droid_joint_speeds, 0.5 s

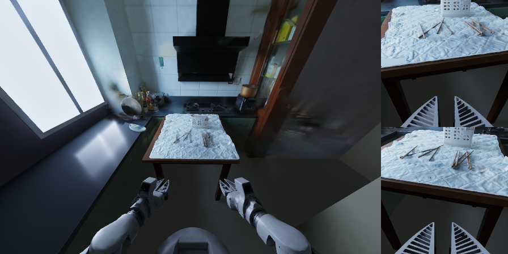R joints -106 -8 -3 -152 -1 -39 6, 379 -161 124, 81 18 -56, 22 -97 0, 20. L joints 106 9 3 -152 1 39 -5, 378 161 124, 81 -18 -56, -22 -98 0, 19. Base. Camera 54 23 699, 84 0 -55, 0 -100 0

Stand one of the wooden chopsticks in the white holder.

[0.00, 0.00, 0.00, 0.00, 0.00, 0.00, 0.00, 0.84, 0.00, 0.00, 0.00, 0.00, 0.00, 0.00, 0.00, 0.84, 0.048, 0.000, 0.000]
